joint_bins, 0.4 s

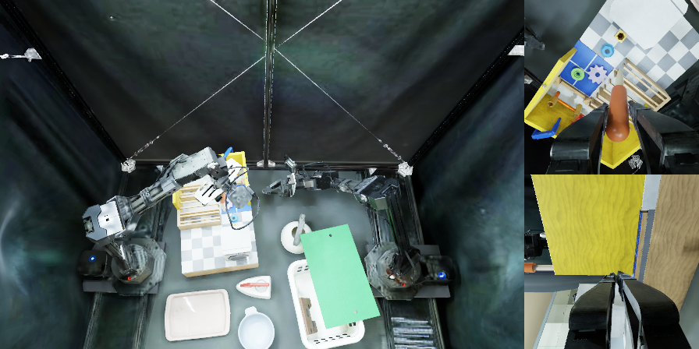R joints -52 38 16 115 74 -61, 269 3 119, -17 98 1, 4 2 -100, 0. L joints 27 7 -28 -4 110 63, 161 135 336, -4 -5 -100, -78 63 0, 20. Camera -218 11 1244, 44 0 -90, 2 -100 0

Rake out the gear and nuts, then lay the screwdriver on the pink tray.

109 83 143 105 129 161 0 128 128 128 128 128 128 0
